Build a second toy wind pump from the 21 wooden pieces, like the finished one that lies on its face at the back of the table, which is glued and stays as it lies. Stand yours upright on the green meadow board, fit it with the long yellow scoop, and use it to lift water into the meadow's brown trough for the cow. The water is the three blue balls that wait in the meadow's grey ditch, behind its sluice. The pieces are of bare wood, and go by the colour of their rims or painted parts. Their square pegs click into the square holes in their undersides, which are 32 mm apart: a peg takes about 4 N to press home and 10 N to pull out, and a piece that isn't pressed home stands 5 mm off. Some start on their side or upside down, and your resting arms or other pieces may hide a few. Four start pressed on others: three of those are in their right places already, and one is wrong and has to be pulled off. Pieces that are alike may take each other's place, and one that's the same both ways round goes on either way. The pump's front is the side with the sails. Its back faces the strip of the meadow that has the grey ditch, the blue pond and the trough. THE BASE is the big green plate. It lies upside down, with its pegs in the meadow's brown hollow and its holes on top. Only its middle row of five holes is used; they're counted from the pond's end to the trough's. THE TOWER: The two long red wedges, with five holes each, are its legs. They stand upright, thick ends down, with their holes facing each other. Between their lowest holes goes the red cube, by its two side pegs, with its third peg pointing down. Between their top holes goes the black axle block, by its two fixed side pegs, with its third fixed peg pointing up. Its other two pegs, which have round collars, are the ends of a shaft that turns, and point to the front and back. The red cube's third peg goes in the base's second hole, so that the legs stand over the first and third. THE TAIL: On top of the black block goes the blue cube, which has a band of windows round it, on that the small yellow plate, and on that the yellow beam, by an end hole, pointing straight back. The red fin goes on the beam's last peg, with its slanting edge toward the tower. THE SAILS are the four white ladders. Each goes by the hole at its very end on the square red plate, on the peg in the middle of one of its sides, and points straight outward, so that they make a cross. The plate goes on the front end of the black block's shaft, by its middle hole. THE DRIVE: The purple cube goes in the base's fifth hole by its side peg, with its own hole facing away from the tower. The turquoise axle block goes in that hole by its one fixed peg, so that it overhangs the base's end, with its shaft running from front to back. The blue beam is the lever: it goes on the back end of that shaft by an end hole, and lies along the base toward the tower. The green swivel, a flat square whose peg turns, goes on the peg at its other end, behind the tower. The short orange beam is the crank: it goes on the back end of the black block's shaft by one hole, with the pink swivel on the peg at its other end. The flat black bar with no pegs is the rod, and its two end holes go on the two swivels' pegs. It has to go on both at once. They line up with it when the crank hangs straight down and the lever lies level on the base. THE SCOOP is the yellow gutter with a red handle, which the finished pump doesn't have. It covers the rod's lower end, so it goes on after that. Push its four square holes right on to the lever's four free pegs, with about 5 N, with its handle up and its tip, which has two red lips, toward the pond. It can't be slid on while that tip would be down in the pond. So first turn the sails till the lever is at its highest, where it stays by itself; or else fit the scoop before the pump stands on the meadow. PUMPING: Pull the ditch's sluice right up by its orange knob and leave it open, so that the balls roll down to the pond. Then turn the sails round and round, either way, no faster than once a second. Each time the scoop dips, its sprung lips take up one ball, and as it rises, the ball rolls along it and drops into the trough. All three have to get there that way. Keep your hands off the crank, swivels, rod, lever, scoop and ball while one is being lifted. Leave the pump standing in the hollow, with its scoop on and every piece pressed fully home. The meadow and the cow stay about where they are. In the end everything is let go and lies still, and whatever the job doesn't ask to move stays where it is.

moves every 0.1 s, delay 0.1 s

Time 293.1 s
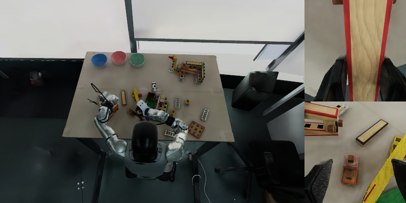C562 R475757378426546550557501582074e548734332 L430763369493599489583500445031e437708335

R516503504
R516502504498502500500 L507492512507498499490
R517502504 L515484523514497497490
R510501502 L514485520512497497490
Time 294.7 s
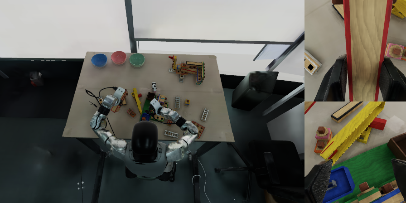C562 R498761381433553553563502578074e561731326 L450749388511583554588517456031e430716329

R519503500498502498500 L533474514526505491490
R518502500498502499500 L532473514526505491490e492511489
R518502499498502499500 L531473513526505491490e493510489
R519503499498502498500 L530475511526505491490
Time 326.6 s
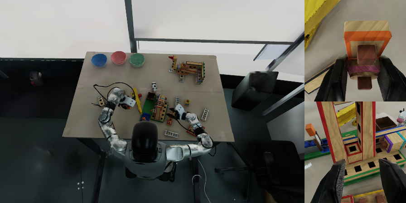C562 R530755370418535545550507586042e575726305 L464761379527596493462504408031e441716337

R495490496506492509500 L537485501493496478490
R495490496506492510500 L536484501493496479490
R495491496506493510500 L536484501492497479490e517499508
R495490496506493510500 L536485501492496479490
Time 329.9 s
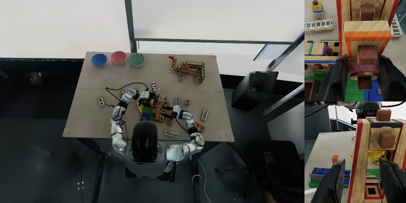C562 R517746367404498526526501596042e569737310 L505748377583551478475499403031e456721342

R489502501
R490502501
R490501501
R493501501
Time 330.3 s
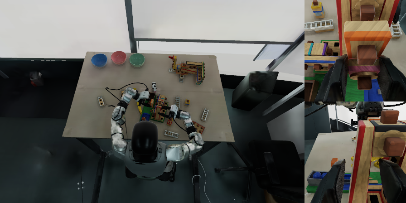C562 R513746368404499526526501596042e568737312 L505747378583551478475499403031e456721342

R492501501
R492501501
R494501500
R496501500
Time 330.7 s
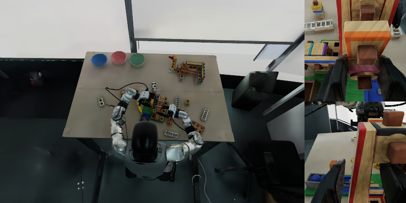C562 R511746369404499526526501596042e567738312 L505747378583551478475499403031e456721342

R498501499
R498501500500500499460
R499501500500500499460
R499502499500500499473
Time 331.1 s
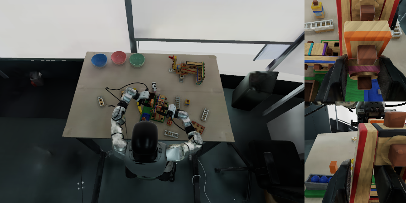C562 R511746369403499526526501597020e567738313 L505747378583551478475499403031e456721342

R500501500500500500480
R500501500500500500480
R500501500500500500480
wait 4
L502499498501501500490
L505499497
L506499496501502499490
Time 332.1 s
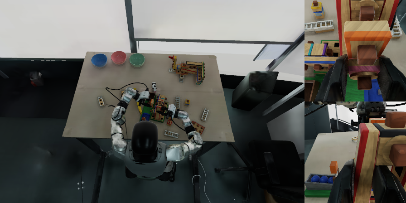C562 R511746369403499526526501597020e567738313 L506747377583551478474500403031e456721342

L505500497
L505501498
L505501498
L504501498
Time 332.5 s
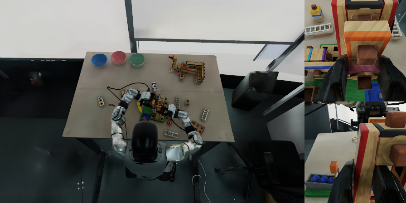C562 R511746369403499526526501597020e567738313 L508747376583551478474501404031e456721342

L504501498
L503501498
L501501499
L502501499
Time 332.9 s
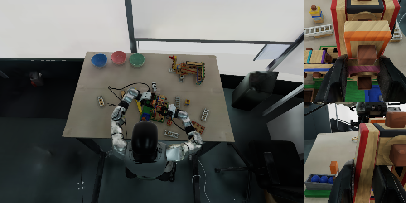C562 R511746369403499526526501597020e567738313 L509747376583551478473501404031e456721342

L501501499
L501501499
L502501499
L502500498
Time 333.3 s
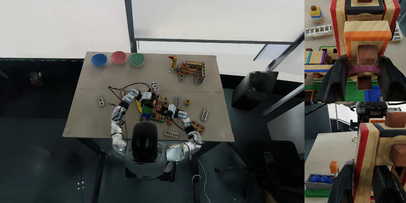C562 R511746369403499526526501597020e567738313 L509747376583551478474501404031e456721342

L502500498
L503499498
L503499498
L503499498
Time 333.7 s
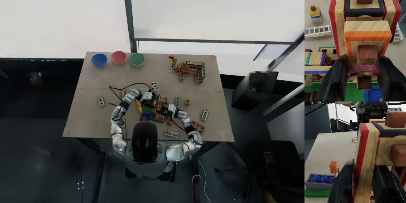C562 R511746369403499526526501597020e567738313 L510747376583551478474500403031e455721342

L502499498
Le500495501
Le500495501
L502500499
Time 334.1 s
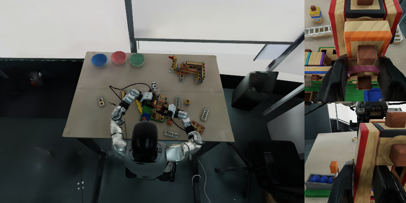C562 R511746369403499526526501597020e567738313 L510747375583552478474500403031e455721342

L501499499
hold
hold
hold
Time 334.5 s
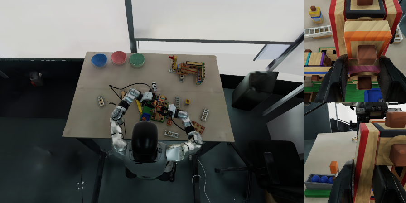C562 R511746369403499526526501597020e567738313 L510747375583551478474500403031e455720342

R499500500 L501500499
R499499499 L501500499500502500490
R499499499500499500490 L503500499
R498499499 L503499499
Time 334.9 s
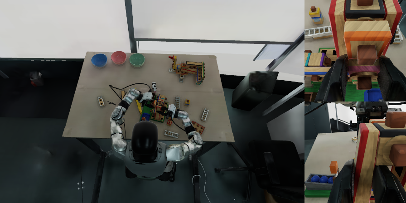C562 R511746368404499526526501596020e567738312 L510747375583551477474500404031e455720342

R497499499 L506499497
R496499499 L508499497500502499490
R495499498500498500490 L510498496
R494499497 L509497496
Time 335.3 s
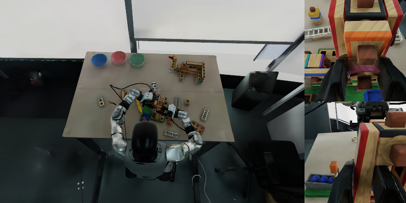C562 R511746369403499526526501597020e567738312 L512747375583551477473500404031e456720342

R493499497500497500490 L510497494501503499490
R491499496500496500490 L511496494501504498490
R490499496500496500490 L513495493501505497490
R500500500500500500490 L500500500500500500490
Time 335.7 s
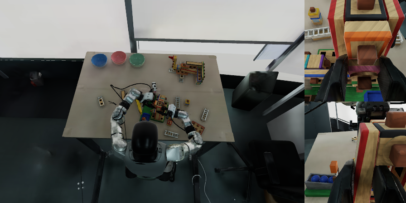C562 R511746369403500526526501597020e567738313 L512747375583551477474500403031e456720342

hold
L502500499
hold
L502500499
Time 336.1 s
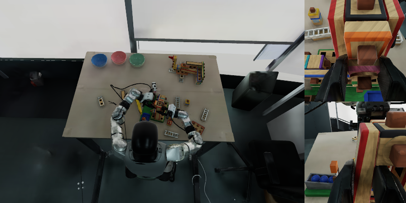C562 R511746368403500526526501597020e567738313 L512747375583551477474500403031e456720342

L502500499500501500523
R499499500 L502500499500501500523
R500498499 L494491502500500500518
R500498498 L485482507501497500500
R500498499 L476476510500490500500
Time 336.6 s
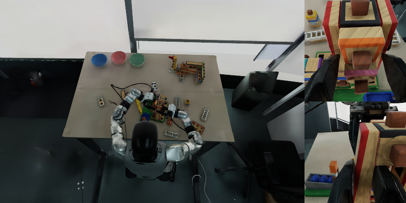C562 R511746369404500526526501596020e567738313 L511744375583551476472501404052e454718342

L471476511499482500500
L475479509499479500500
L480482507499479500500
L482485507499478500500
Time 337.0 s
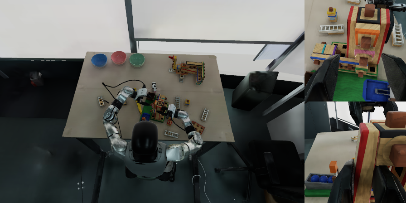C562 R511746369404500526526501596020e567737313 L501736379586551496495501400052e443714339

L481487508499478500500
L480488508499477500500
L480489509499477500500
L479490509500477499500
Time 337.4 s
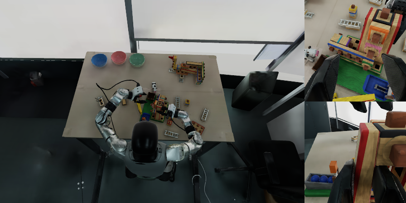C562 R511746369404500526526501596020e567737313 L495731382584551519522501402052e435711334

L478492510500477499500
L477496510500477499500
L477499509499476500500
L476502509499476500500
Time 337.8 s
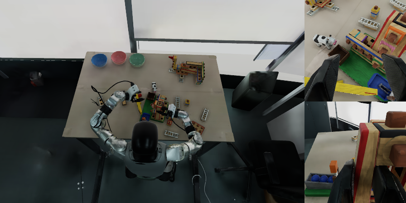C562 R511746369403500526526501597020e567737313 L488729386576550542547501412052e430710329

L476503509499476500500
L475507510500476500500
L474508510500476500500
L474511510500477500500
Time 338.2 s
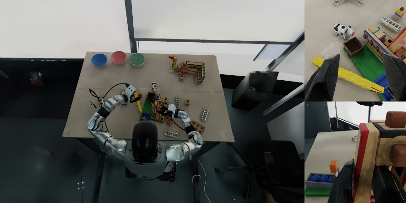C562 R511746369403500526526501597020e567737313 L481732389561551560570501428052e427711326

L473513510501476500500
L473516510501476500500
L473517509502476500500e496518495
L472520510502476500500e498521496
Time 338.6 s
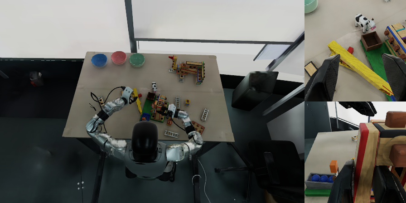C562 R511746369403500526526501597020e567737313 L473739392543552574586501450052e425715324

L472520510502476500500
L471519511503476501500
L471524510502475501500
L470528510502475501500
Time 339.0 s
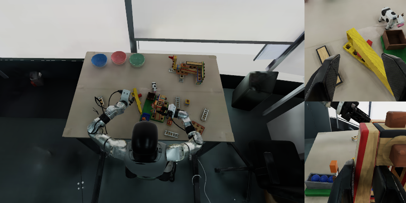C562 R511746369403500526526501597020e567737313 L466748395521551583597500475052e426722324

L469530510502475501500
L466531510502475503500
L467528510502477503500
L473521507502483503500e508520500
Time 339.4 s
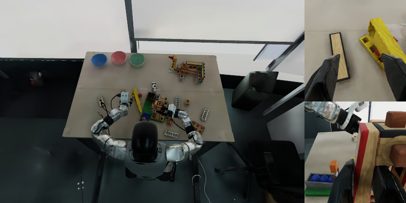C562 R511746369403500526526501597020e567737313 L459759398500551586600498501052e429730325

L477518507502488503500e507516499
L481514507502492504500
L482512508502493504500
L485513505501495503500
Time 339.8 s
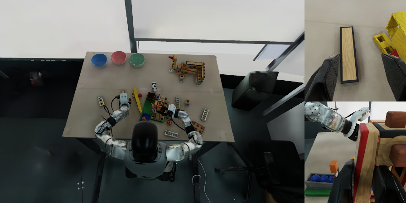C562 R511746369403500526526501597020e567737313 L456765401490550586599499512052e432735325

L487513503500496503500
L488510502500497503500
L489510502500497503500
L489509501500497503500
